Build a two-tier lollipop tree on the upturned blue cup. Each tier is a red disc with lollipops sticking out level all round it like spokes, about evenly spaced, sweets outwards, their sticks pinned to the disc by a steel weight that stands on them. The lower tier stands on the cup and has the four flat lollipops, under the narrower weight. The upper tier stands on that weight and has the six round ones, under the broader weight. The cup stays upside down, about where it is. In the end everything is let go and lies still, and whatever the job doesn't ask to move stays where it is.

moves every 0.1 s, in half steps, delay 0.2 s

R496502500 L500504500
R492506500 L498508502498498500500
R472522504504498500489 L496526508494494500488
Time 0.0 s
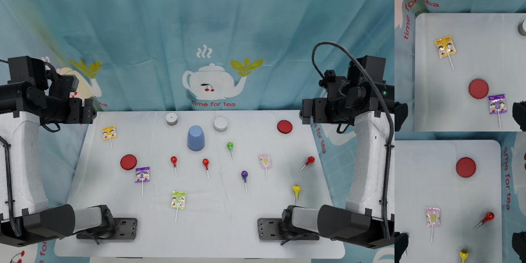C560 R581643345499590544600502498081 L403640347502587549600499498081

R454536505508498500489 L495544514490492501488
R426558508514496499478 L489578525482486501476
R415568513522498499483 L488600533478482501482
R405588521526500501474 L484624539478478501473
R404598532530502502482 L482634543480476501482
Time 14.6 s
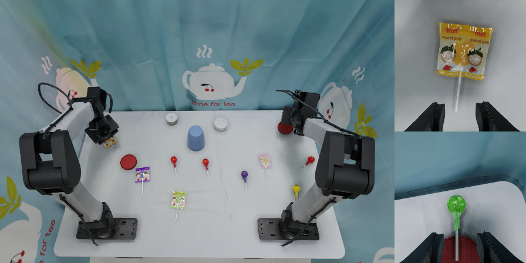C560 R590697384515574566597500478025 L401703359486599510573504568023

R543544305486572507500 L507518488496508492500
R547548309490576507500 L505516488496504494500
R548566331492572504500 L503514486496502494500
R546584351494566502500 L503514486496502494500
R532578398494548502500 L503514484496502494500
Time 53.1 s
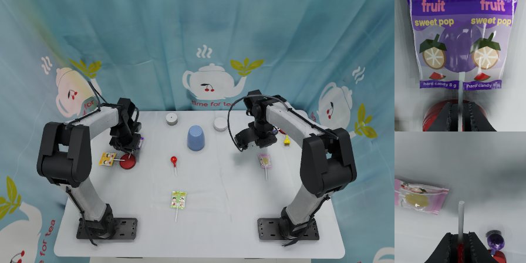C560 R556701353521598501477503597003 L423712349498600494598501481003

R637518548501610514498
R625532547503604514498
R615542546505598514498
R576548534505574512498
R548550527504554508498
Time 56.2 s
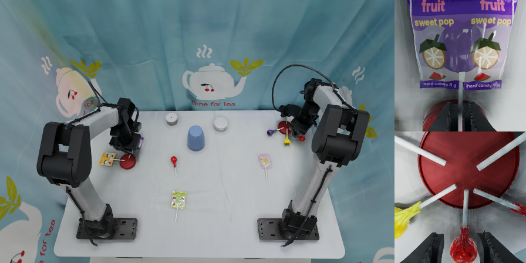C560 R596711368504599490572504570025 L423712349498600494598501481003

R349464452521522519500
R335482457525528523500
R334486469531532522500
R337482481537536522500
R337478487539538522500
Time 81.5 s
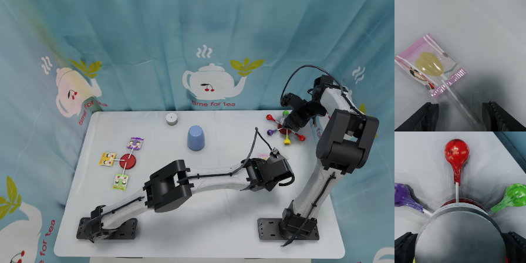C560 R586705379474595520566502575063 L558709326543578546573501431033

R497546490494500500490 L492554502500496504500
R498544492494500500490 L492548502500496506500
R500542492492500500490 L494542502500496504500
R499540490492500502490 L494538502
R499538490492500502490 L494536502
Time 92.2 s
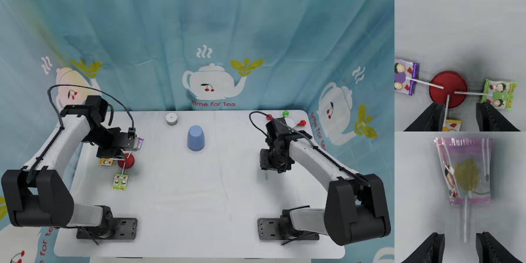C560 R559709328497600505599503487024 L424688336529596500500500400024

hold
hold
hold
hold
R500516500500498502500
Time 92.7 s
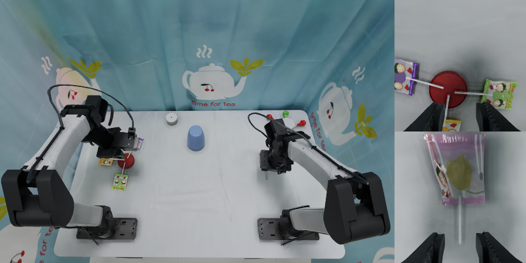C560 R560710328500600505599501486024 L424688336529596500500500400024

R500532502
R500542502
R498542506
R497528512504496502500
R497518514504496502500
R497508512504496502500
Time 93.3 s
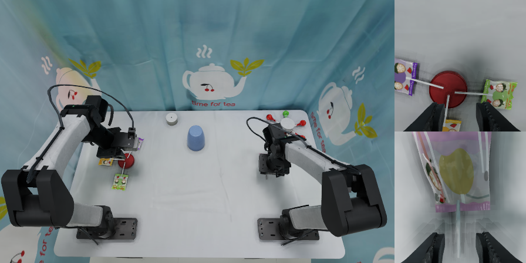C560 R560717326500600503599500486024 L424688336529596500500500400024

R498504508
R498504508
R498504508
R498504508
R498504508
R498504508
R498504508
R498500508504498502476
R498498508504498502476
R500498506502498502492
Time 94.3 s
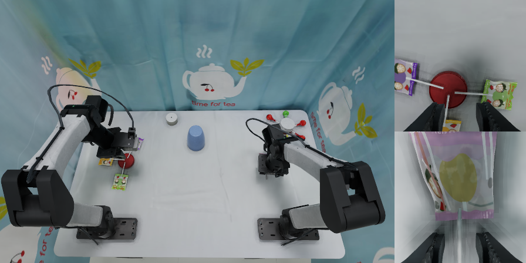C560 R560717327500600504599501486008 L424688336529596500500500400024

R502500502
R498488502
R496476500
R468458500500506502498
R444440505502514502498
R396446508504528502498
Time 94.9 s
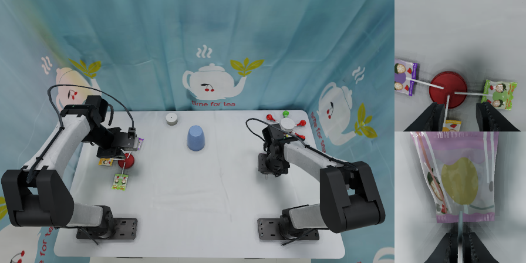C560 R559717327500600504599501486003 L425688336529596500500500400024

R370462503504542502498
R351482494500556500498
R349492493498566500498
R348490501500572500498
R346486503502574500498
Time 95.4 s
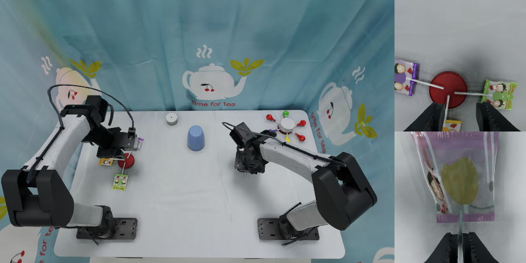C560 R531712327500600505597501474003 L425688336529596500500500400024

R356492504502570500498
R370500499502566498498
R414512497500552496498
R450520499500540494498
R484522497500528494498
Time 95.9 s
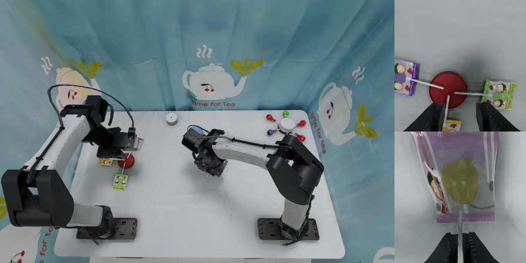C560 R501712327500600506584503446003 L425688336529596500500500400024

R496520498500518494498
R498512500502510496498
R496508502502506498498
R496504502
hold
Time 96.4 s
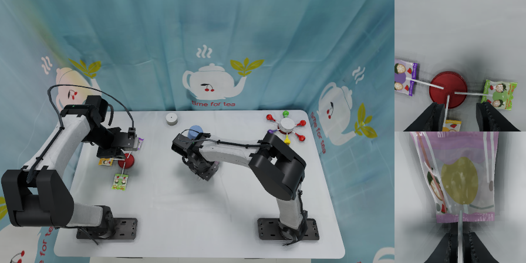C560 R497717325503600505576501434003 L425688336529596500500500400024

hold
hold
hold
hold
R500496502
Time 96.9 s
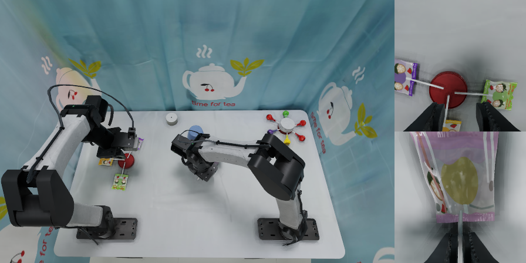C560 R496717325503600505575501434003 L425688336529596500500500400024

R500496502
hold
hold
hold
hold
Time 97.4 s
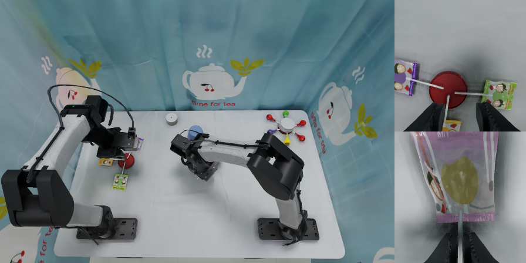C560 R496717326503600505575501434003 L425688336529596500500500400024

hold
hold
hold
R500500500500500500524
R500498500500500500524
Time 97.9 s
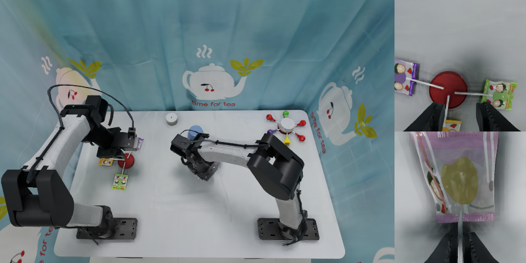C560 R497717325504600505575501434003 L425688336529596500500500400024

R500498500500500500517
hold
R500488500
R500478500
R506444504502496500500
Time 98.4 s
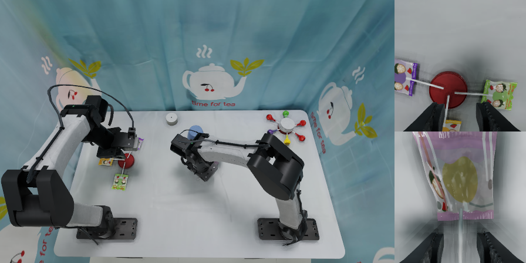C560 R497717325504600505575500434026 L425688336529596500500500400024

R512412505502494500500
R545396523504478500515 L508500498500498502500
R574392540506464500515 L516500497500496502500
R620424559508446496527 L548500493500484504500
R646458574510430491520 L578500490500470508500
